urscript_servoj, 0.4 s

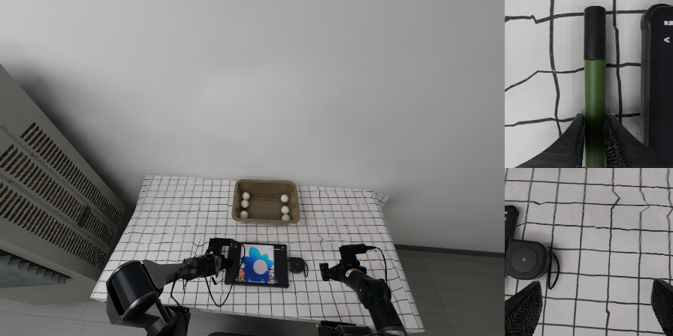R joints 4 48 -27 5 42 -9, 202 -270 145, 51 9 -86, 17 -99 -1, 81. L joints -43 90 -28 35 20 -78, 217 164 17, 32 0 -95, 4 -100 2, 14. Camera -44 13 936, 65 4 -76, 8 -100 1
servoj([0.0620, 0.8312, -0.4753, 0.0836, 0.7410, -0.1586]) # right
rq_move(48) # right
servoj([-0.7486, 1.5691, -0.4843, 0.6186, 0.3440, -1.3571]) # left
rq_move(219) # left

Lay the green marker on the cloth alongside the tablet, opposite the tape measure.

rq_move(46) # right
servoj([-0.7515, 1.5520, -0.4876, 0.5898, 0.3636, -1.3293]) # left
rq_move(153) # left
